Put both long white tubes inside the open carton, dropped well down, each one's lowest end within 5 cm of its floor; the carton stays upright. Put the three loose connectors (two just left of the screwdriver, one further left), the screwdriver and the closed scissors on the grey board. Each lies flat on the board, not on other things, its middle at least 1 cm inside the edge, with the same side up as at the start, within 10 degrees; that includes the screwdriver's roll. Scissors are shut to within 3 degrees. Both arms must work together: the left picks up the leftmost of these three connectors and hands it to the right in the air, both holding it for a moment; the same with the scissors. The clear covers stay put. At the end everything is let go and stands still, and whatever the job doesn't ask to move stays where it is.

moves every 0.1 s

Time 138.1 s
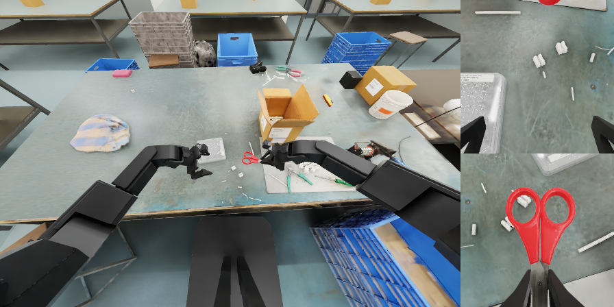C560 R539635320440578518529500596015e622573263 L479636316570569516521501402095e404590249

R535489494501509500490 L490503481500489498500
R536490496501510500490e521489473 L488505480499488499500
R536492497500510501490e518489475 L489505482500488499500
R536494498499510501490 L489506482500489499500
R538497501500510500490 L488507485500489499500
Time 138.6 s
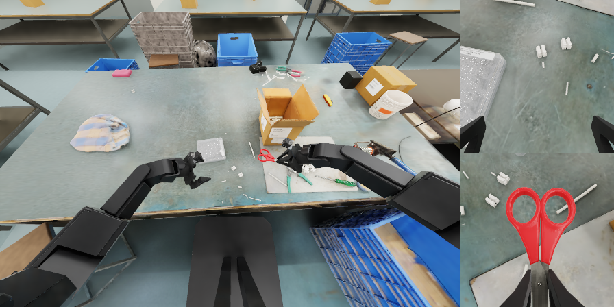C560 R557632319443577528545500589015e632567252 L475638310568567531541500409095e402593233

R539498503500510499490 L487507487500488499500
R538500502499510499490 L486508489500488500492
R539501504500511500490 L488509489500489499492
R543502505499512499490 L489509492500488499484
R546504504498512498490 L487510493500488499490
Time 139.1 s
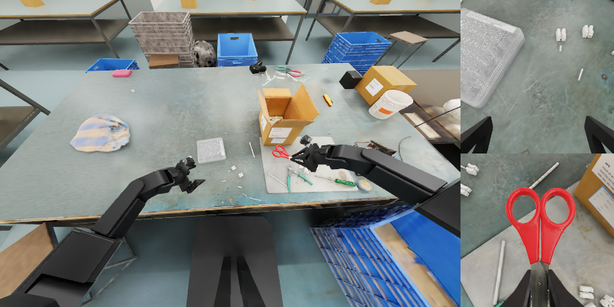C560 R571631321447577537558500582015e637561247 L467641308560567543558501418082e402593222

R546503505499512498490 L491511495500488498484
R545504505499512499490 L491512497500488498490
R545506505499512499490 L491512500500488498483
R546508507499512498490 L489514501499487498489
R546510508499513498490 L489514504499487498483
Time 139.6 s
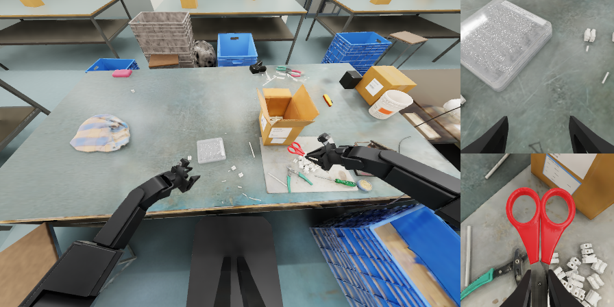C560 R589632324455577546571500570015e640556242 L462644310552564557573501432054e406595214

R545512509499513499490e500502493 L488515504499487499490
R543516509499513499490e498506495 L490513505499487499492
R541519511499513499490 L491512505499487499500
R535522511498512500490 L493511505499487499500
R533522512499512501490 L493511505499487498500
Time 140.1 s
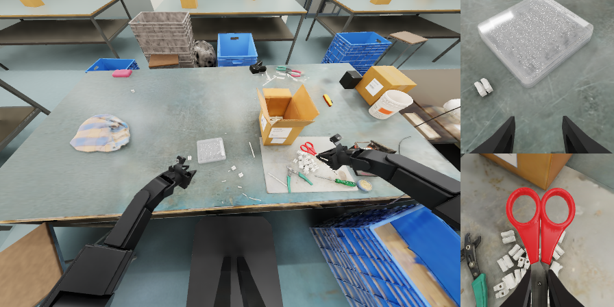C560 R609640329466578553584500554015e639558242 L456647316538562569587501451042e413599212

R535520516500513500490 L494510506500487498500
R537518517500513499490 L493510507499487499500
R536518517500513500490 L495508510499488499500
R537519516500512500490 L494506513500488499500
R537519515500513499490 L494505515501487499500
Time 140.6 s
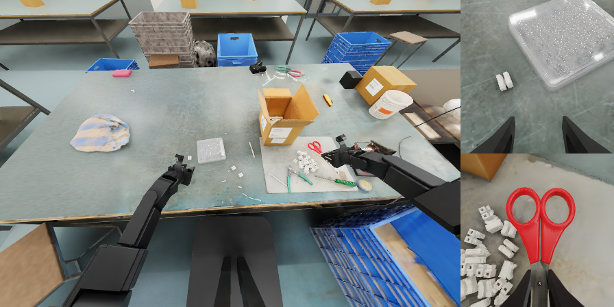C560 R622647335475577558592501539015e636564246 L452650320525562574595501468042e420602211

R538520514500513499490 L494502518501487499500
R528525509499509499490 L496503517501487498500
R521527506499507499490 L496503516501488499500
R511520502499504500490 L498504510500492499500
R506512499 L498504511500492498500
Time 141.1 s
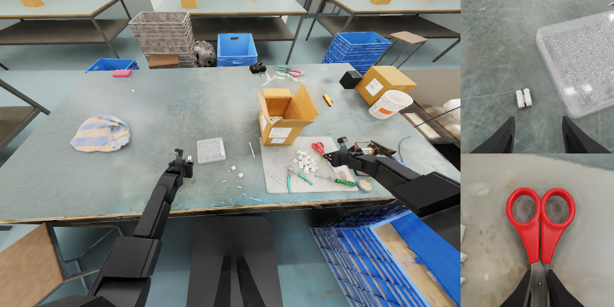C560 R632657339483577561596501526015e630569253 L449650329510560580599501487042e429607216

R506503500 L494504512500490499500
R505499502 L498503510500492499500
R503499502 L501503509501494499500
R503500501 L497504507500493499500
R503500501 L498505507500493499500
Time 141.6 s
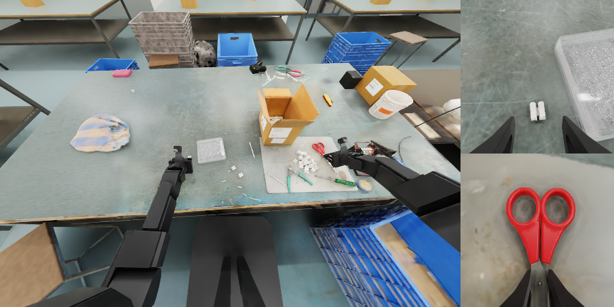C560 R633657340483577561597500526015e630569254 L446651333501559581600501499042e434608219

R502500501 L500502508500494499500
L501504504499496499500
R500503500 L501503502
R500506500 L501503499
R499508500 L501503499
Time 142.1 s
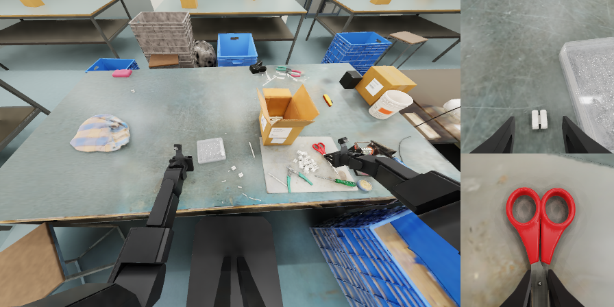C560 R634658340484577561597500526015e630569255 L445651335497559581600500504042e436609221

R498506500 L501503499
R498503500 L502502499
R498503499
R498502499
R498503499
R498502499
R498502499
R498502499
R498502499
R498502499
R498502499
R498502499
R498502499
R498502499
R498500499
R499499499
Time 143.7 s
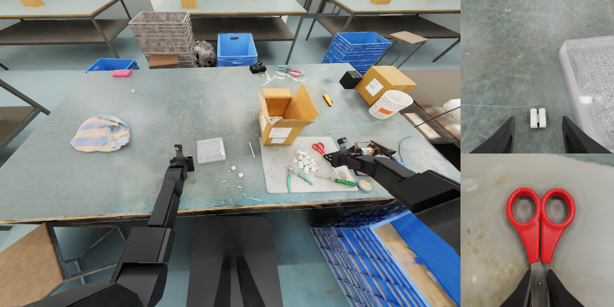C560 R634659340484577562597500525015e629570255 L446651335496559581600500504042e437609221

R498498501500499500524 L500503501
R499498501500500500524 L499506502501499500500
R499498501500500500519 L499509503
R501496501 L500509504500498499500
R501495501 L500507505
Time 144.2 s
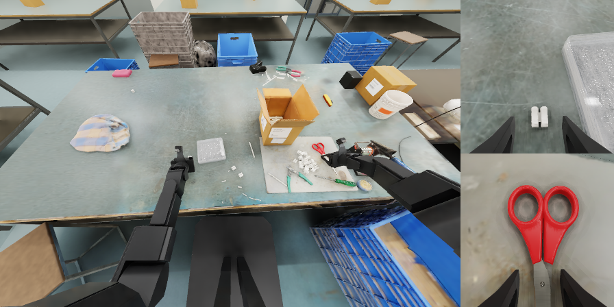C560 R633660340484578561597500525036e629570256 L446654336495559581600500506042e438610221

R501492502 L500503504
R501490501 L500501503
R501489500 L500500502
R506488498 L500500502
R508486499 L500500502
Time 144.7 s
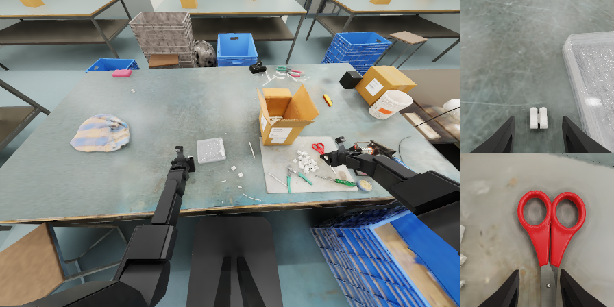C560 R631657340483578560596500527036e630569254 L446655336495559581600499507042e439610222

R506489500 L500499502
R504490500 L500499502
R505490500
R506488499
R507487499
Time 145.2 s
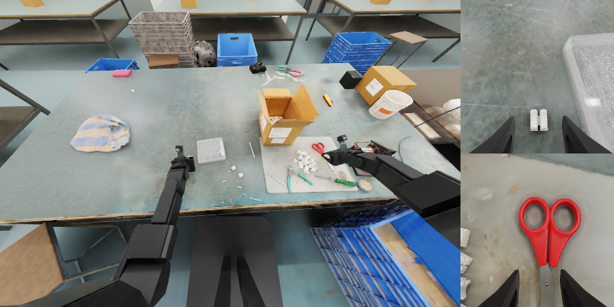C560 R631655340483578560596500527036e631568253 L446655336495558581600499507042e439610222

R506487499
R505490500 L500503500
R505493500 L500506500
R505495499 L500509500
R506495499 L500509500
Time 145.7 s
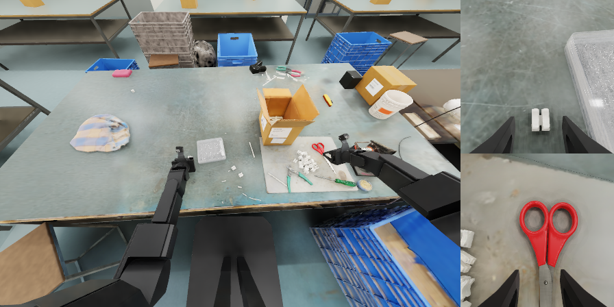C560 R631652340483578561596500527036e632567251 L445657336495558581600500507042e439610223

R506496499 L501509500
R503497500 L501506499
L502503499
L502501500
L502501500
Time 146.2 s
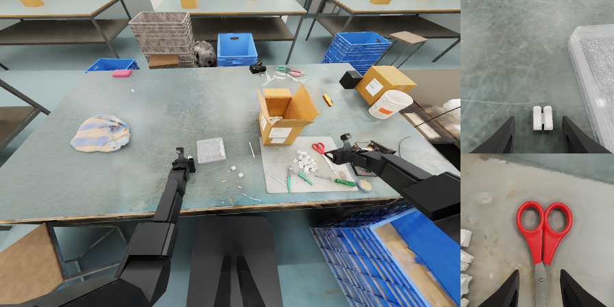C560 R632652340483577561596500526036e633567251 L445659336494558581600500507042e439610223

L502501500
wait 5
L500500500500500500466
L500500500500500500466
L500500500500500500479
L500500500500500500493
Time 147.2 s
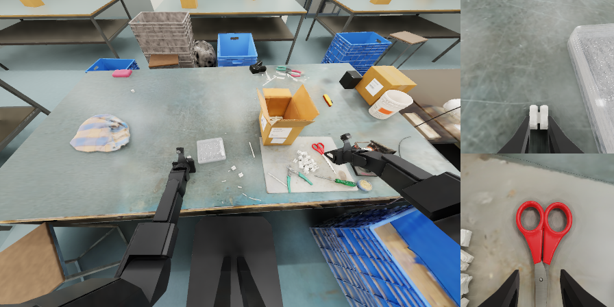C560 R632651340483577561596500526036e633566250 L445659336494558581600500507015e439610223

L500500500500500500493
L500500500500500500493
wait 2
R488489499500497500500 L504481499500502500490
R475478497501495500500 L508463498500503500490
R464478498502490501500 L519458498502509501490
R458486499502487502500 L528467494502515501490
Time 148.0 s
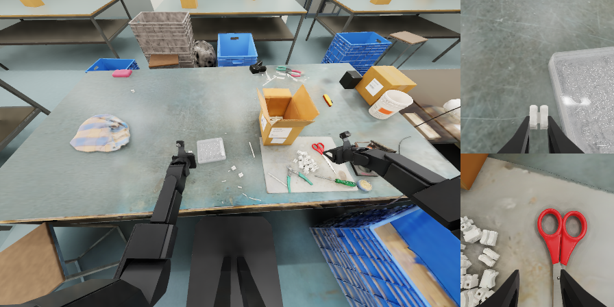C560 R627646339481577560595499531036e635564247 L449648338499558581600498503015e439610223

R471495500501491501500 L520486490500512501490
R470499496501490501500 L511494489500511502490
R467501493500488501500 L515495489500514502490
R460501493500486501500 L520497489500518502490
R460499495501487501500 L519499489499520502490
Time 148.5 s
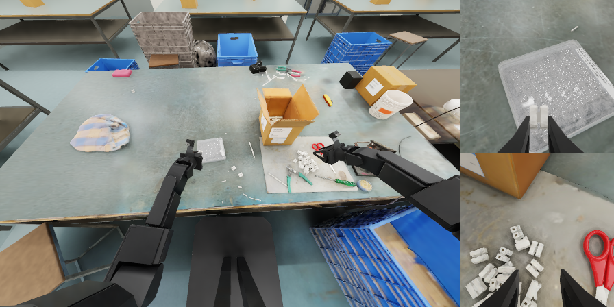C560 R610643337467576557587501549036e635564247 L465643335523558579596498474015e433608223

R458498496501487502500 L517501490499520503490
R457498496502487502500 L517501492500519502490
R457499497502487501500 L521499495500520501490
R453499497501486502500 L521500496500520502490
R452497498501486503500 L519503495500519503490
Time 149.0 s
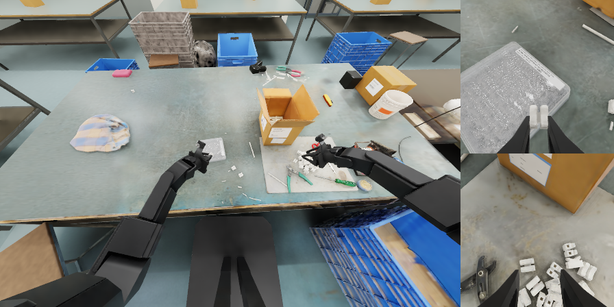C560 R593643333454574549575503566036e634566248 L479642332549557566581499442015e425606229

R455494501502487502500e490512508 L520504494499519502490
R457495500502487502500e490513508 L520504493499520502490
R455495501503488503500 L518503495500520502490
R457495500503487502500 L517504495500519502490
R456493501503487503500 L518505495499519502490
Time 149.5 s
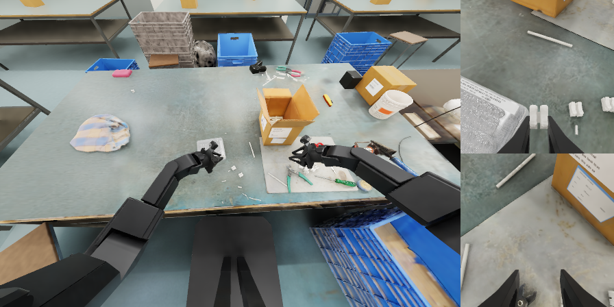C560 R577642331445573540561503579036e631569251 L492642329567556548558499419015e421603241

R456495500502487502500 L519505493499519503490
R455496499502487502500 L518505495499519503490
R455495499502487502500 L517505495500519502490
R456494499502487502500 L516506496500519502490
R456494499502487502500 L514508496499519503490
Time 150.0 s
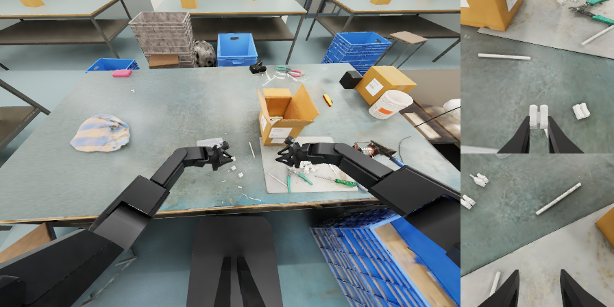C560 R557640328434570528542504591036e625573258 L505641326580556519523500403015e422598258

R456495499502487502500 L513507496499519503490
R456495499502486502505 L520508497500516502490
R457495499502487502505 L528508494500514502490
R459496501502488502500 L519508492498509501490
R459497499502487501500 L507505496499503501490
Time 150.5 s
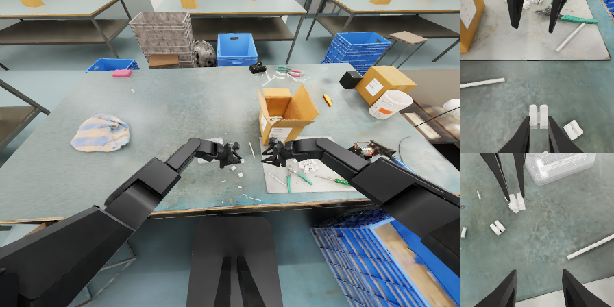C560 R540638326428567515523503597040e619577265 L515643324582557500500500400015e428594272

R474499501502492500500 L495506500
R478499503501494500500 L494505499
R480501501501493500500 L493505498
R478500503501493500500 L494505498
R482500503500496500500 L496504498
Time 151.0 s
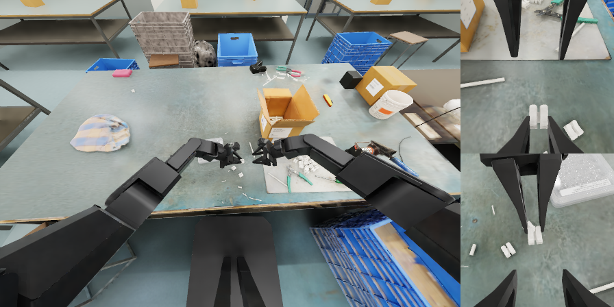C560 R528637324425566506510501600040e613578271 L515643324582557500500500400015e428594272

R487501503501497500500e488505507 L497503498
R489502503501496500500 L497502499
R486501503500497500500 L497502499
R487500504500497500500 L497502499
R490499505 L497501500
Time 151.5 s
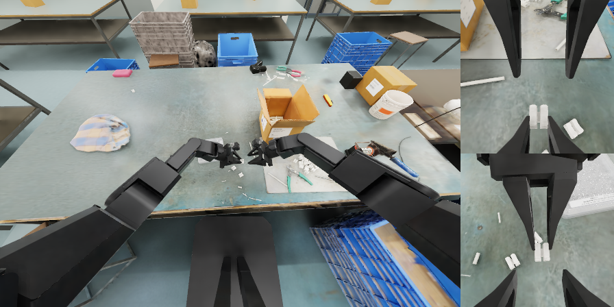C560 R523637323424565502504501600040e609580273 L515643324582557500500500400015e428594272

R491501505501498499500 L498500500
R490502502501497499500
R489501503501497500500
R493500504
R496502505
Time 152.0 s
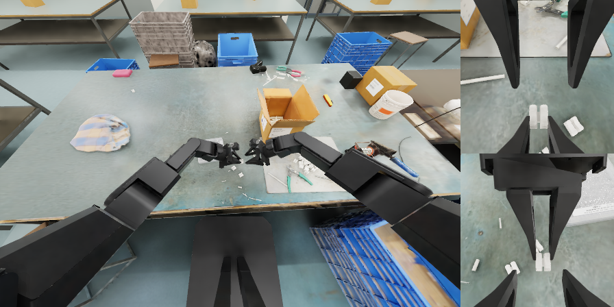C560 R520637323424564500501501600040e607580275 L515643324582558500500500400015e428594272

R498502505
R498502504
R497501504
R497501504
R498501503
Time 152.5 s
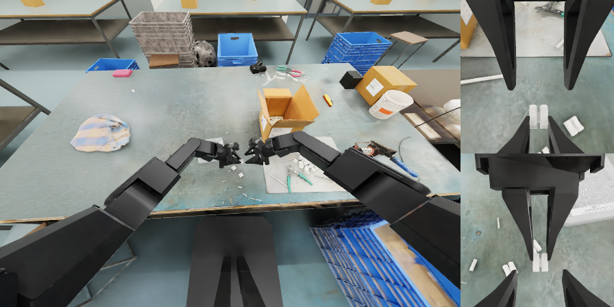C560 R519637324424565500500500600040e606580276 L515643324582558500500500400015e428594272

hold
hold
hold
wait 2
R498505501
R497510501
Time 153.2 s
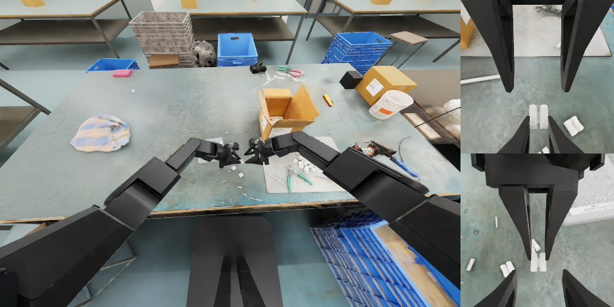C560 R519638324424565500500500600040e606580276 L515644324582558500500500400015e428594272

R497508499
R498507499
R499508500499500500500
R498510499
R498506500
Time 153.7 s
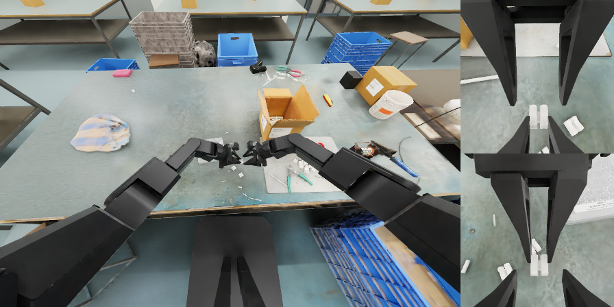C560 R518642324424565499500501600040e603581277 L515644324582558500500500400015e428594272

hold
hold
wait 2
R499502500
R498505500
R497508500
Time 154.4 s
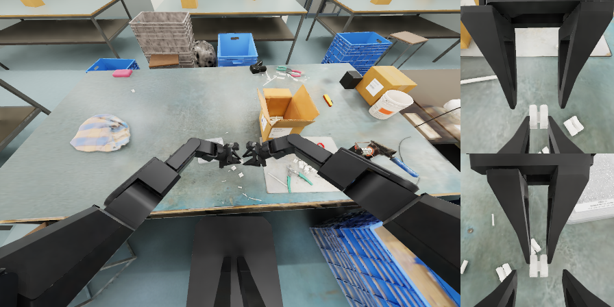C560 R517643324424565499500500600040e603582277 L515644324582558500500500400015e428594272

R497506499
R498503499
hold
hold
hold
R500501499500500500467
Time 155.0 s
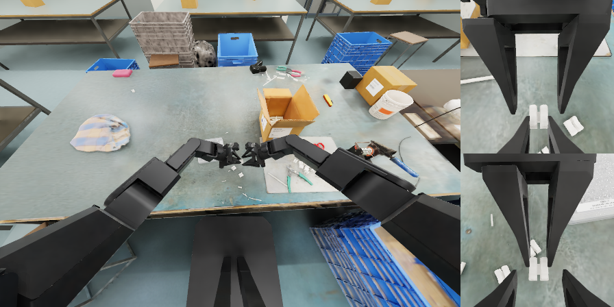C560 R517644324424565499500501600034e602582278 L515644324582558500500500400015e428594272

R500501499500500500467
R500501499500499500479
R500501500500500500493
R500501500500500499493
R500500500500500500493
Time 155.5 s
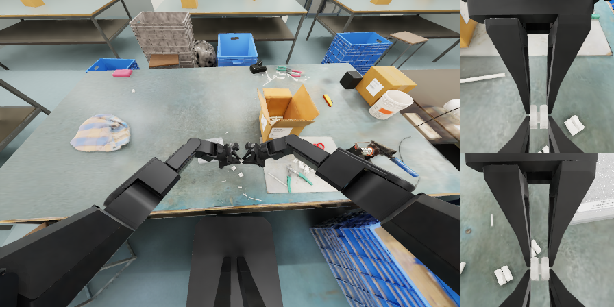C560 R516644324424565499499500600015e602582278 L514644324581558500500500400015e428594272

hold
hold
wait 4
L500500501500500500527
L500500501500500500527
L501499501500500500522
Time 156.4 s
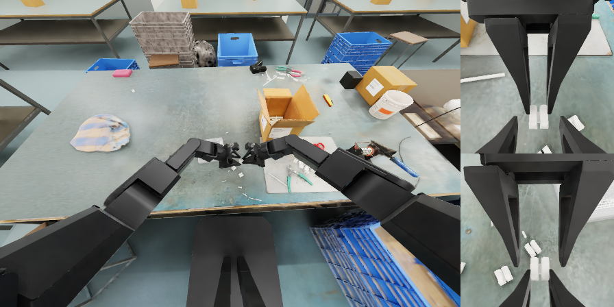C560 R516644324424565499499500600015e602582278 L514644324581558501500500400037e428594272

L501499501500500500505
hold
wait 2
R513500500 L488494500
R527501500500501500490 L475490499
R540506503500504498490 L462488500501498500500
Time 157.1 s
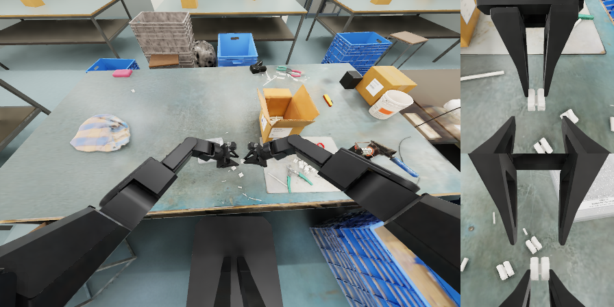C560 R518644324423564499499501600015e603581277 L512642323582558499499500400041e426593271

R544508504500507498490 L457492496500495502500
R538508503500508499490 L462495486499493502505
R537510500499508499490 L466497481499492501505
R538512498499507499490 L466496481500491501506
R540511501499508498490 L463495483500491502500
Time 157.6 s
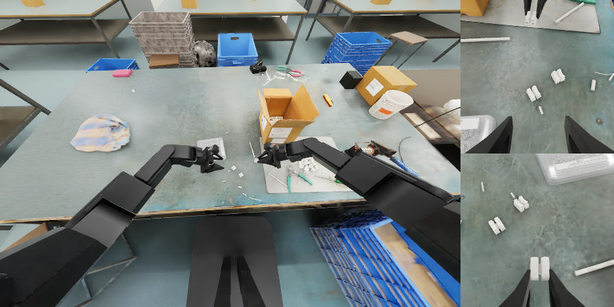C560 R538647326424565509511500599015e613578271 L492640318579561509513498401047e411593256

R540511502499509498490 L464494482500492502506
R540510501499509499490 L465495482500492503500
R539512500499508499490 L466495482500491502506
R540513500499507499490 L465495482500491502500
R530521500499505499490 L464495481499491502506
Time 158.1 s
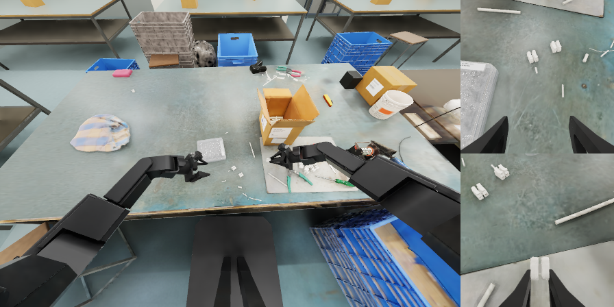C560 R554651328425564518523499597015e618575267 L475638310574564521529498404055e400589240

R521528499498504498490 L464495482499491502500
R510521497498503499490 L465495482499492503505
R499511497 L465495482499492503500
R495503497 L465494482500491502506
R497503497 L464495481500491502500
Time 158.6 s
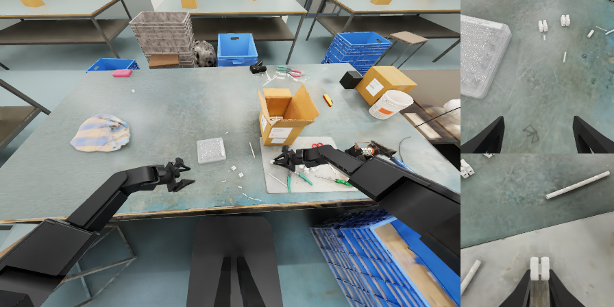C560 R559656329427565520526499597015e618576268 L458637303567567531544499410062e391583225

R498506497 L468496482499492502506
R498509497 L473495486499494502500
R498510497 L478495489500495502500
R498507497 L486496493500497501500
R499503498 L489497493499498501500
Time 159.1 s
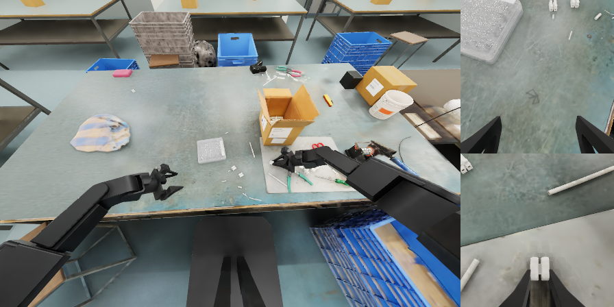C560 R559658329427565520526500597015e617577268 L448636297562570537552499414066e386576216

R499502498 L490496495500497500500
R499502498 L487497493500497501500
R499502498 L489499493
R499502498 L491498495500498501500
R499502499 L491498496
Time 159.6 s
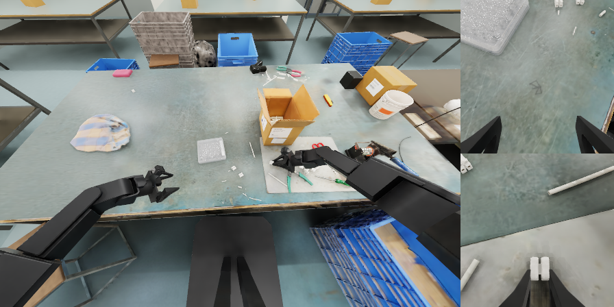C560 R559658329427565520526500597015e617577268 L444635295560570539555499417066e385574213

R499502499 L492498494499498501500
L491498495
L494497497
L496499498
L498499499
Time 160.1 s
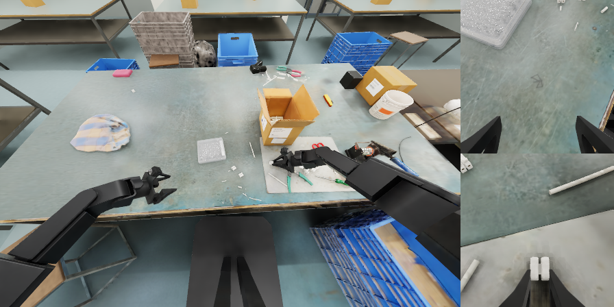C560 R558659328427565520526500597015e616577268 L441635294558571540557499418066e384572212

L498499499
L498499499
L498499499
L498499499
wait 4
R500500499500500500521
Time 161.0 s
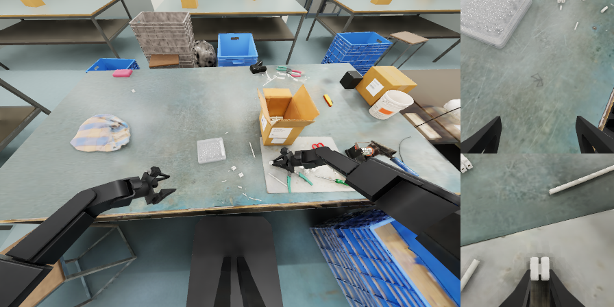C560 R558659328427565520526500597017e616577268 L441635294558571540557499418066e383572211

R500500500500500500521
R500500500500500500517
hold
hold
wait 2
R497482500
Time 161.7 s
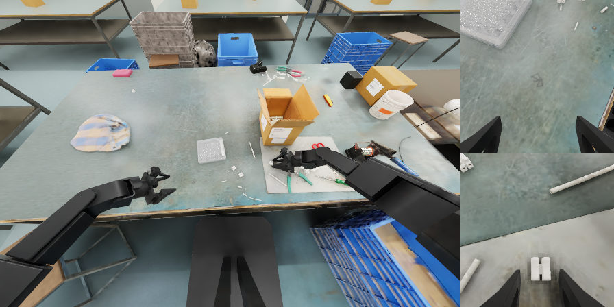C560 R558659328428566519526501596034e617577267 L441635294558571540557499418066e383572211

R495466498499501499500
R482466494500507499500
R477479492500513496500
R463490482497514498500
R456491481497513499500
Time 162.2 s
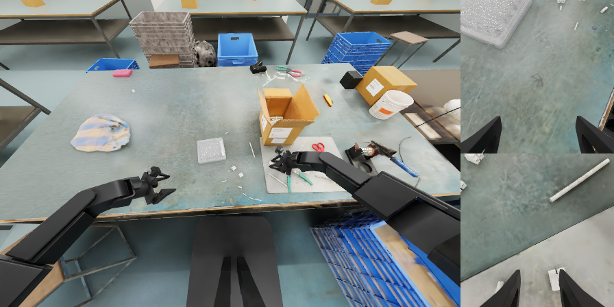C560 R554654325440575528544502590034e620580257 L441635294558571540557499418066e383572211

R453487486499513500500
R454485487499514500500
R456487485498514499505
R456488485497514499505
R457488487498514498505
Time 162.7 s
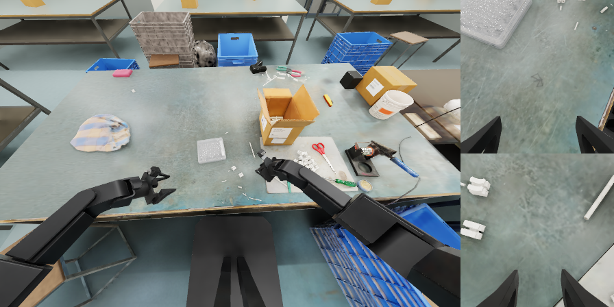C560 R537653318457582538568502573038e610593246 L441635294558571540557499418066e383572211

R460488488499514499500
R472489492499508501500
R477492492498508500500
R484494496498512497500e472516489
R481495492499509499500e474515488
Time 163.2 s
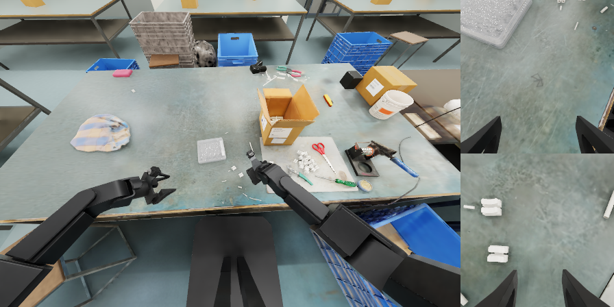C560 R525652314473586543584499555039e596602241 L441635294558571540557499418066e383572211

R476494492499505502500
R488495497500503501500
R492497498500503500500
R490498496
R487499495499502501500
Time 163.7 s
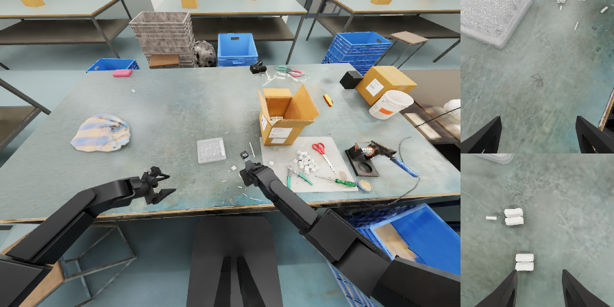C560 R520652313475587544587499550039e589605239 L441635294558571540557499418066e383572211

R491500495
R491500496499502501500
R493501496
R495501497
R499501497
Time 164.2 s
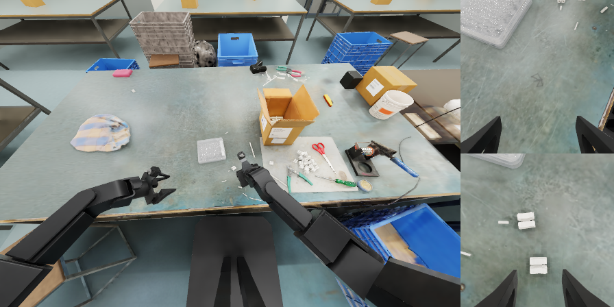C560 R516651312476587544588501548039e586607238 L441635294558571540557499418066e383572211

R501502498
R501501498
hold
R501501499
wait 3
R500503500
R499506501500501499500
R498508502
R496508502
R496507503
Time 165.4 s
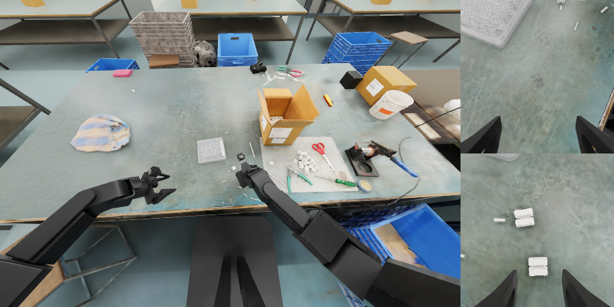C560 R516655312478587544589500547039e585607238 L441635294558571540557499418066e383572211

R497505504
R497502503
R496499503
R497498503
R497498503
R497501502
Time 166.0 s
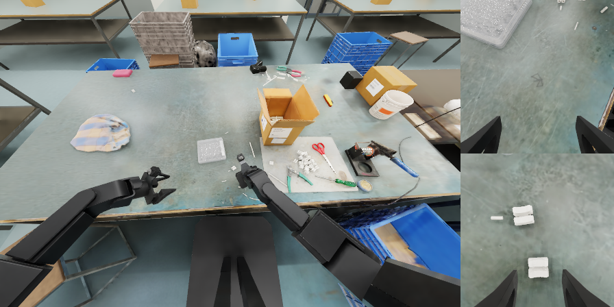C560 R516656312478587543589500546039e584607238 L441635294558571540557499418066e383572211

R497504502
R498507502
R499507502
R499507501
R499504502
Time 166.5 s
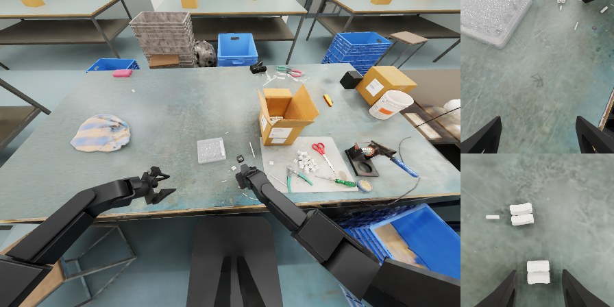C560 R516660312478587544588499547039e583607238 L441635294558571540557499418066e383572211

R498502501
R498500501
R497499502
R498499502
R498499502
R498499502
R498499502
